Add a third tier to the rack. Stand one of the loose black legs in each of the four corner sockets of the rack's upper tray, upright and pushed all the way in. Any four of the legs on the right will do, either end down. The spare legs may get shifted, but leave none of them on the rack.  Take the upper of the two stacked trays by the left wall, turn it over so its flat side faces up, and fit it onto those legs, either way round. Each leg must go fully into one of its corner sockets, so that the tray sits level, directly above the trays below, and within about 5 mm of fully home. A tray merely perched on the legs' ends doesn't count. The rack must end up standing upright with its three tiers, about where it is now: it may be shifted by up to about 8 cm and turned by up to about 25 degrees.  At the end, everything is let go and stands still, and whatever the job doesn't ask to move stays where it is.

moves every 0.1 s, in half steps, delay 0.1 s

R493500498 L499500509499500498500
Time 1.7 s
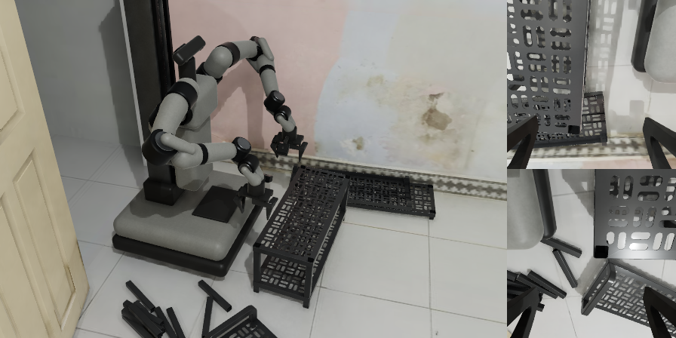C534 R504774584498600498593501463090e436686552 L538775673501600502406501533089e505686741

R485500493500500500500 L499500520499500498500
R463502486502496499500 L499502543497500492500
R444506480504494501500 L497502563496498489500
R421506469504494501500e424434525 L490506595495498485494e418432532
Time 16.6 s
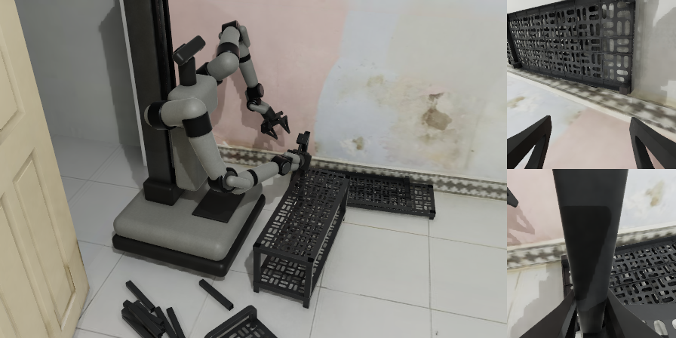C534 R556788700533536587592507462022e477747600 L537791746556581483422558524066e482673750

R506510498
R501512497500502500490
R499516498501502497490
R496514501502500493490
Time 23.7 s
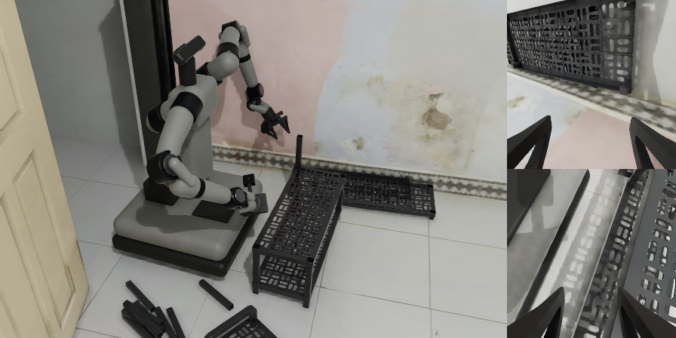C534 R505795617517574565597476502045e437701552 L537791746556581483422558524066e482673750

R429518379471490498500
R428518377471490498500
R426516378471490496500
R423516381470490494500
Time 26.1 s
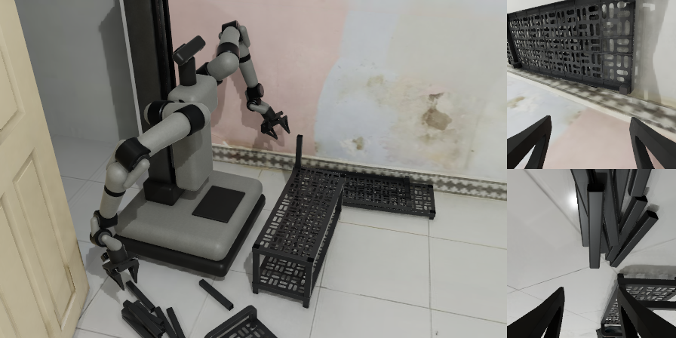C534 R401816541528591469572501569045e416696555 L537791746556581483422558524066e482673750

R507538495
R500524500
R496510499
R496502495
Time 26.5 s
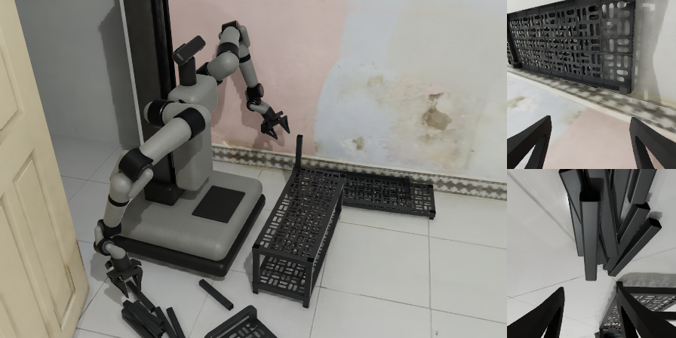C534 R403823540528591470572501569045e417703555 L537791746556581483422558524066e482673750

hold
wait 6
R499508498
R501516497
R505538496
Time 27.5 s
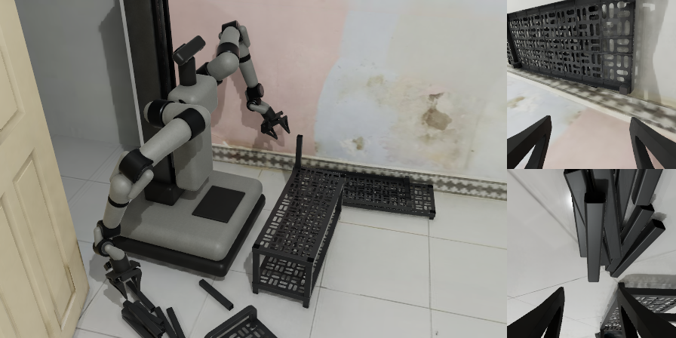C534 R402824539528591469572501569045e418705555 L537791746556581483422558524066e482673750

R508556497
R507560502
R505556507
R503548503
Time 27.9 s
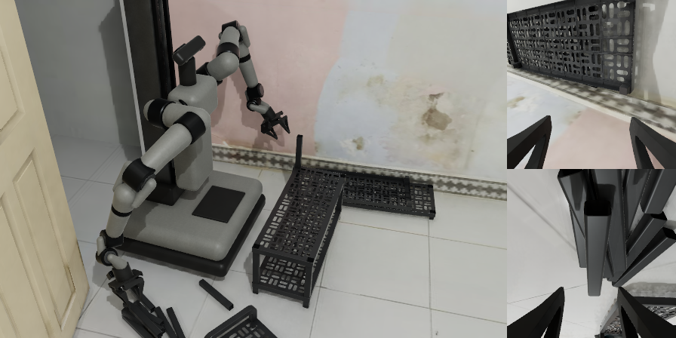C534 R404834538529590468572501570045e418714556 L537791746556581483422558524066e482673750

R506544498
R506542498e488532509
R504540499e486530509
R494530502
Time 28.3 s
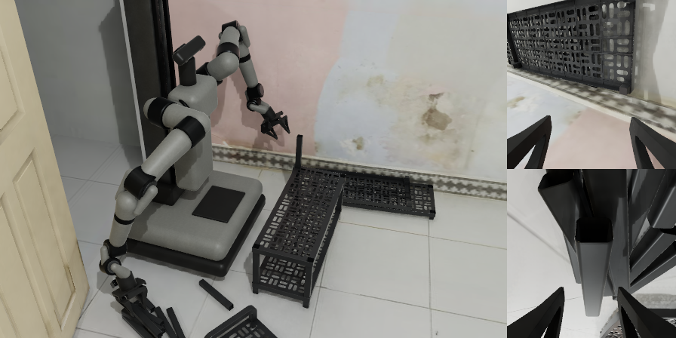C534 R407842536531590468572500569045e418722558 L537791746556581483422558524066e482673750

R485522505
R496512501501500502465
R505506502502500499465
R503502501502500499478
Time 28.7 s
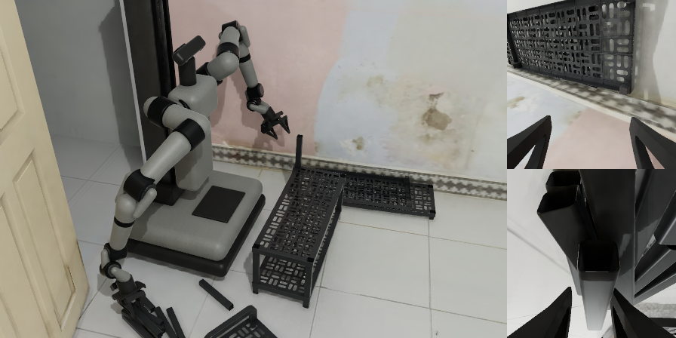C534 R405846536529590469572501569027e417725560 L537791746556581483422558524066e482673750

R502500499500500500489
R502500499500500500489
R502500499500500500489
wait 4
R500492500
R500482500
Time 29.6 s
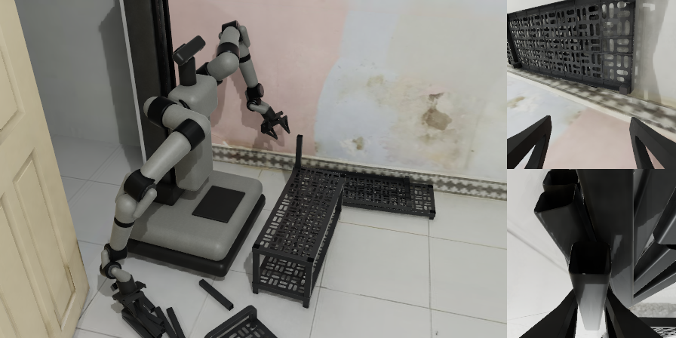C534 R405846536529591469572500569022e417724559 L537791746556581483422558524066e482673750

R498458501
R497438497
R501410491
R506394487498500501490
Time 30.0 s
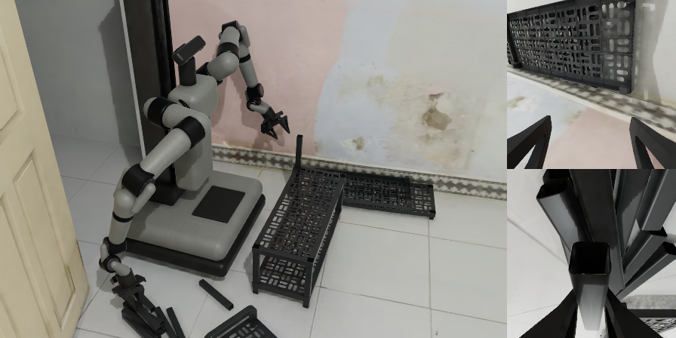C534 R405838539529591471572499569022e417716557 L537791746556581483422558524066e482673750

R533392490502508499490
R556396490502514499490
R591412499507520495490
R608426504511524494490
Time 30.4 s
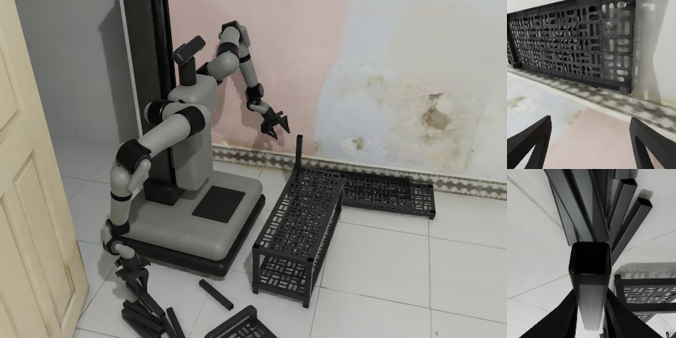C534 R413819539527592472577497564022e417694555 L537791746556581483422558524066e482673750

R617438505511526494490
R618444504511528496490
R623448504512528493490
R620448508512528493490
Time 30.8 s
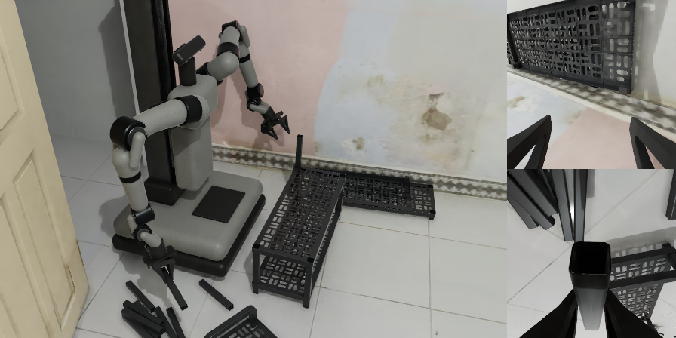C534 R436808542525594477587489548022e415678558 L537791746556581483422558524066e482673750

R617450511513528495490
R619450512516528496490
R620450514515528495490
R619452517515528495490
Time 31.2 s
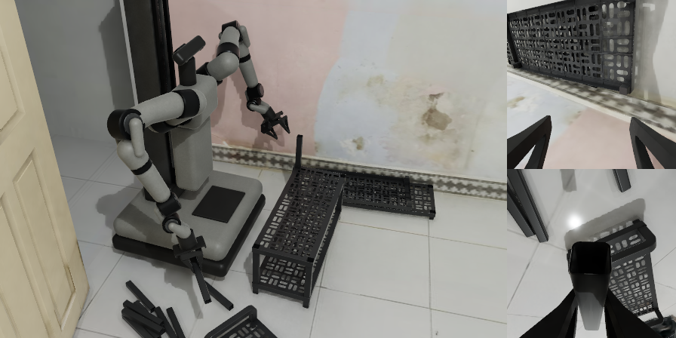C534 R460798543524595481594482528022e414672560 L537791746556581483422558524066e482673750

R620456527518526496490
R624456530518524496490
R624458536519524495490
R621460541519524495490
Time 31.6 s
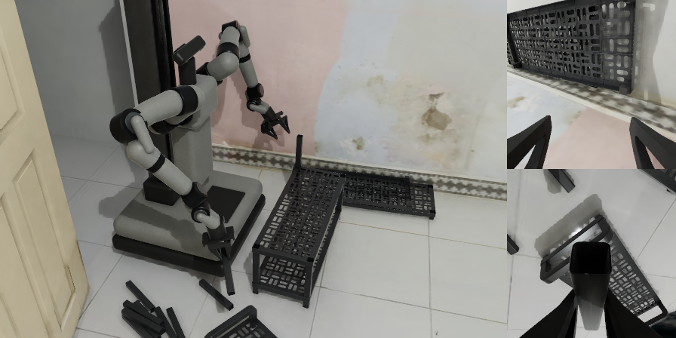C534 R484789548523597488597478508022e416673558 L537791746556581483422558524066e482673750

R619462546522522496490
R617462553522520496490
R614464561525518497490
R609468565525518499490
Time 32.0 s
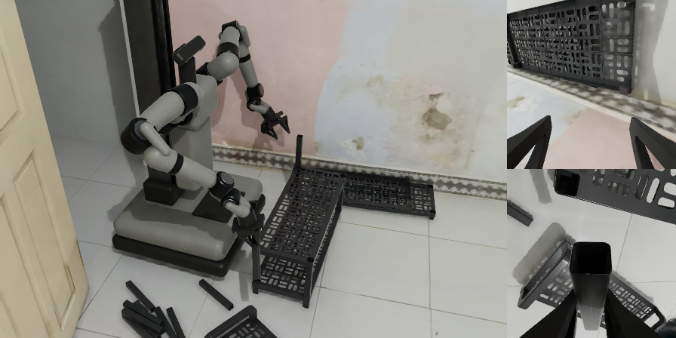C534 R507781557525597500596475489022e424679554 L537791746556581483422558524066e482673750

R606472570527516499490
R605474579529512498490
R599478585529510498490
R595478591529510498490
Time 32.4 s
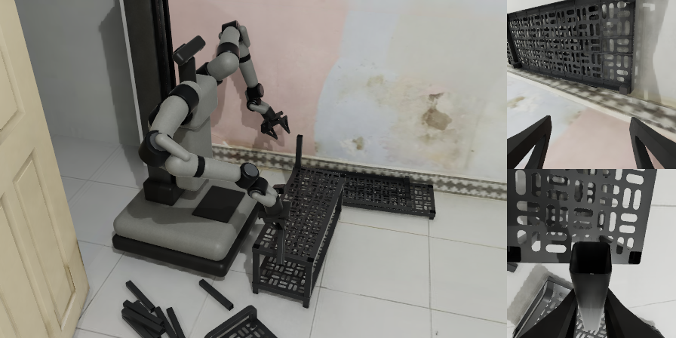C534 R529775570527595515594477475022e436688551 L537791746556581483422558524066e482673750

R587482600532506499490
R585486605533504498490
R576492611534502500490
R571496615534500500490
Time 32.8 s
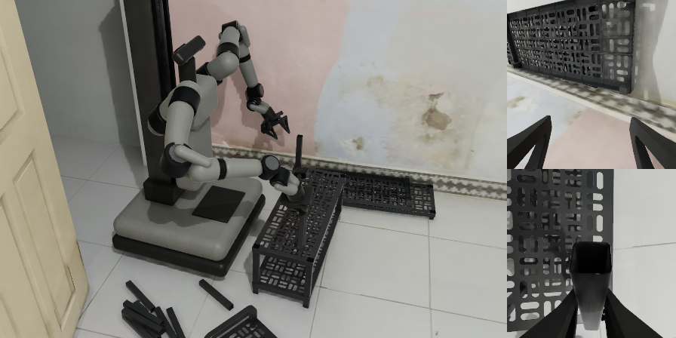C534 R547770588531589533592480466022e449698552 L537791746556581483422558524066e482673750

R567498620534498500490e565576527
R563498622533498498490e564576534
R557502628536496500490
R556502626536496500490
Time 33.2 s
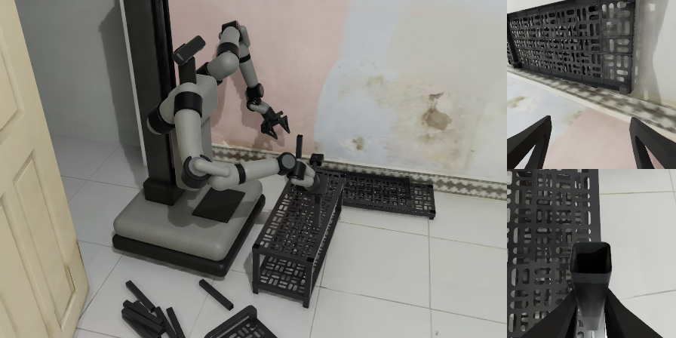C534 R561769611532579552592487463022e462711558 L537791746556581483422558524066e482673750

R560496623535496498490
R560492629535494496490
R559492628535494496490
R558492624535494496490
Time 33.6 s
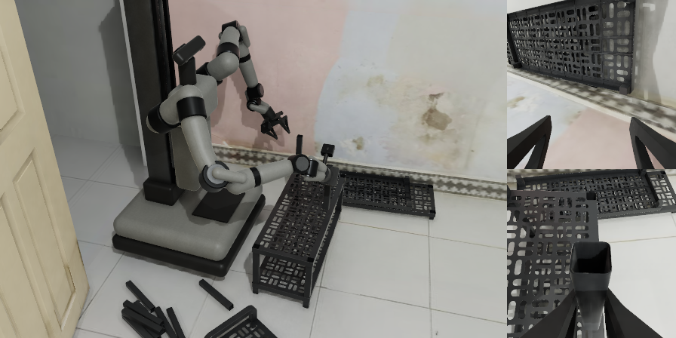C534 R573768633532565569593494463022e474723569 L537791746556581483422558524066e482673750

R550494608529494498490
R542496598525494499490
R534494577521496499490
R528494564516498498490
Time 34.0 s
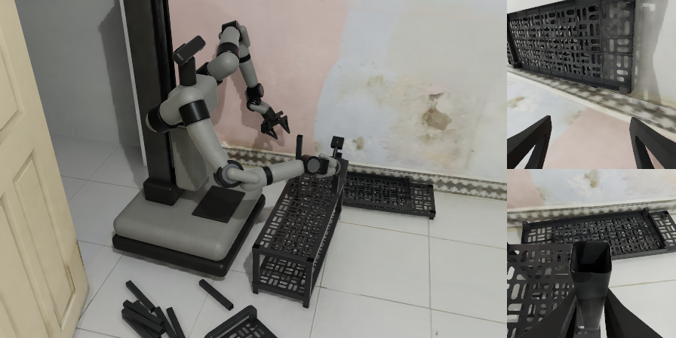C534 R584767652532549581593499464022e483730583 L537791746556581483422558524066e482673750

R516496543510498498490
R508498529508498499490
R503500514
R499504504
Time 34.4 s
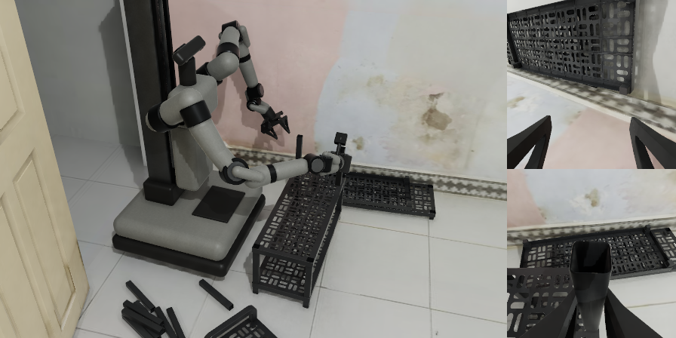C534 R587766660532543585594500465022e487732589 L537791746556581483422558524066e482673750

R497504503
R497502503
R497502503
R497502503
R499502503
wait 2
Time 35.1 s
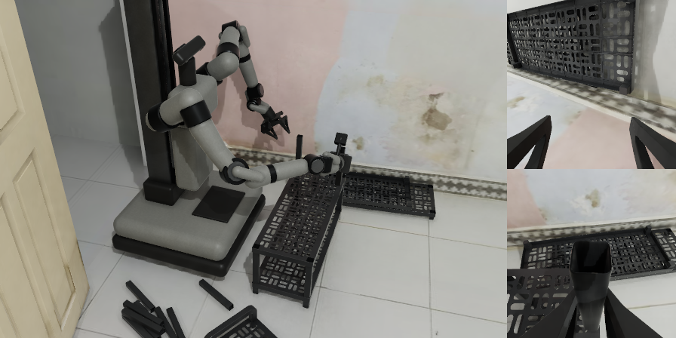C534 R587766660531543585594500465022e487732590 L537791746556581483422558524066e482673750

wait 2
R503502508
R505502515499500503490
R512502534
R518500549498498505490
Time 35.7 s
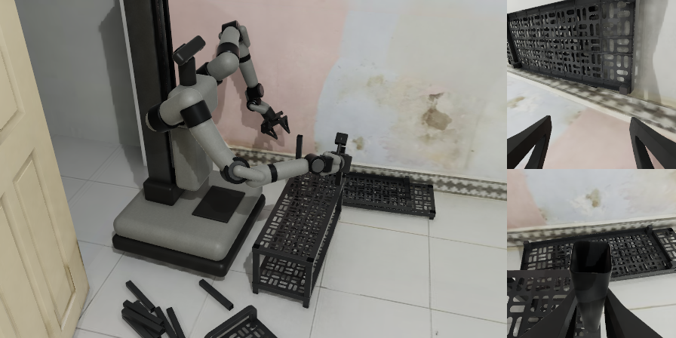C534 R588767662531543585594501465022e488731592 L537791746556581483422558524066e482673750

R526500567498498507490
R533496579498500507490
R531494578499500504490
R526494571499498504490
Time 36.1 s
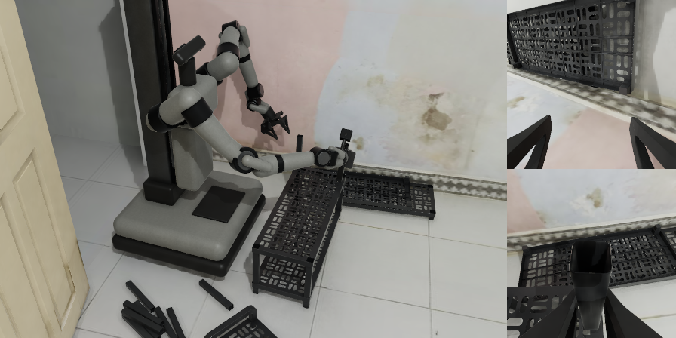C534 R593770674528547584594506465022e495727603 L537791746556581483422558524066e482673750

R520500550
R514504538
R506506521
R502510510
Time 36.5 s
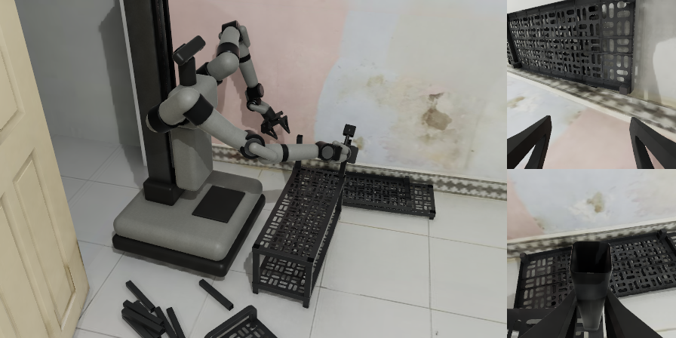C534 R596771682527547584594507466022e500721615 L537791746556581483422558524066e482673750

R501504504
hold
hold
hold
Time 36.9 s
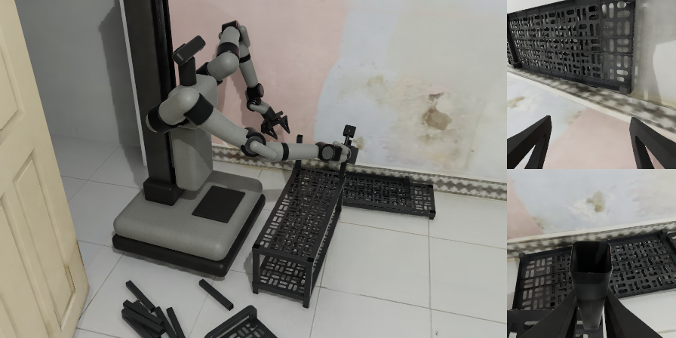C534 R596772683527547584594507466022e500720616 L537791746556581483422558524066e482673750

hold
R500504500
R500506500
R502508499
R502508499
R503510501
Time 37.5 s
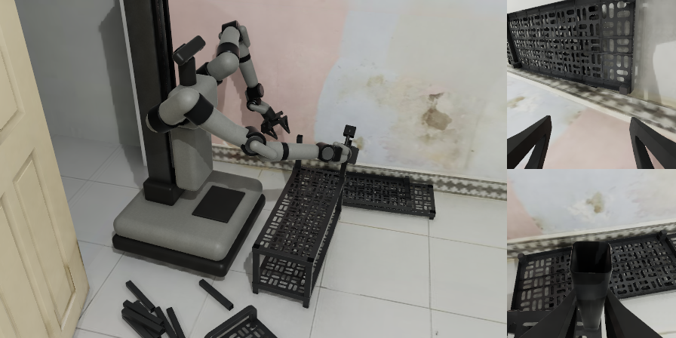C534 R597772683527547584594506466022e501720618 L537791746556581483422558524066e482673750

R502512499
R498516501
R494514502501500497490
R493516498501502496490
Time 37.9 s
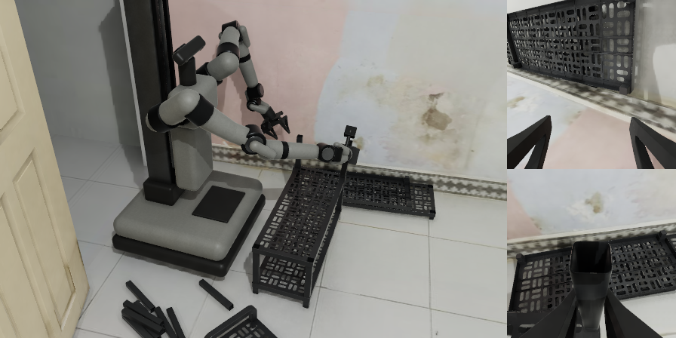C534 R598773683527546584594506466022e501720619 L537791746556581483422558524066e482673750

R494516494502502493490
R493516492e486532486
R495518491501502496490e485534488
R495518493
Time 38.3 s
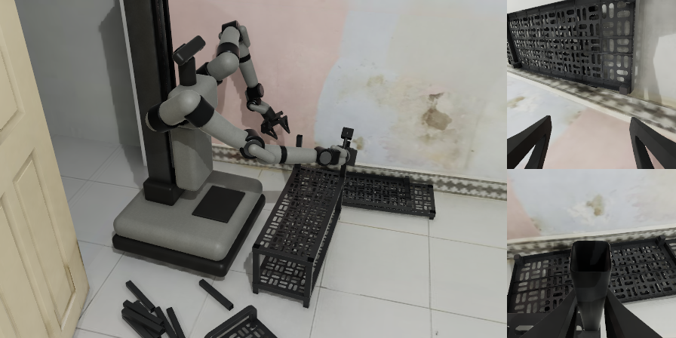C534 R596775684529543585594503466022e499723617 L537791746556581483422558524066e482673750

R495516493501502496490
R495518493
R497520492
R501516496
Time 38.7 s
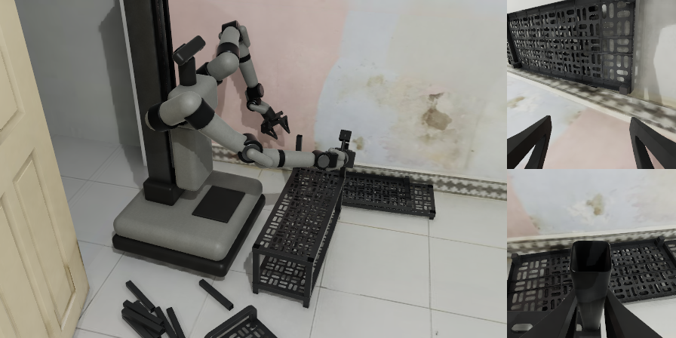C534 R595776683530542585594500466021e498727617 L537791746556581483422558524066e482673750

R499516496
R497514497
R498514494
R498514494
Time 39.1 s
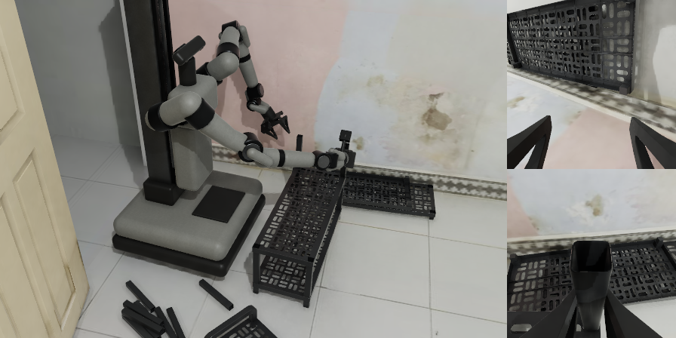C534 R596777684531542586594500466021e498726617 L537791746556581483422558524066e482673750

R496516495
R496514495
R498514494
R498512494
R498514494499502503525
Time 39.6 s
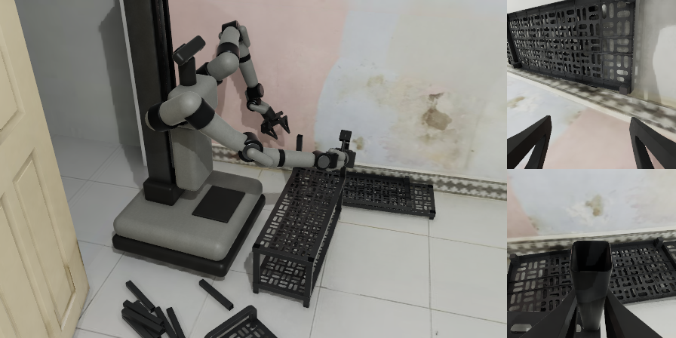C534 R596777684531542586594500466021e498726617 L537791746556581483422558524066e482673750

R498514494499502503525
R497510497499500503519
R505496496
R506492498
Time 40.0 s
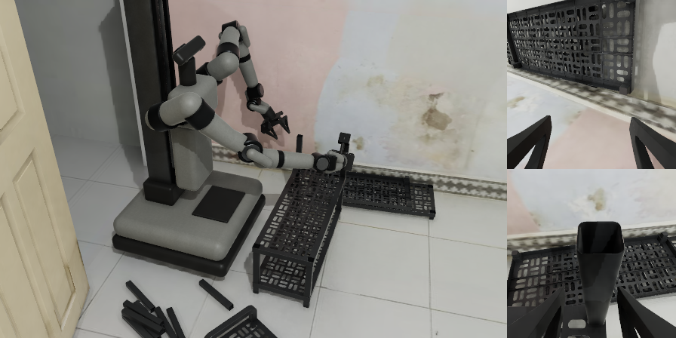C534 R595780683530543585594501466045e498727617 L537791746556581483422558524066e482673750

R501494502
R499494504
hold
hold
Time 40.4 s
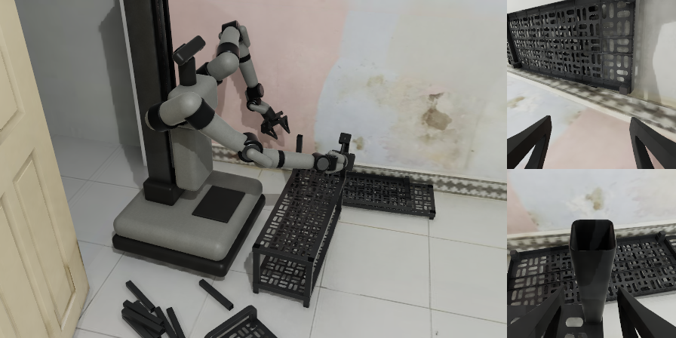C534 R595780683530543585594501466045e498726617 L537791746556581483422558524066e482673750

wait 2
R498494494
R495490487
R492478467
R489476447499504498500
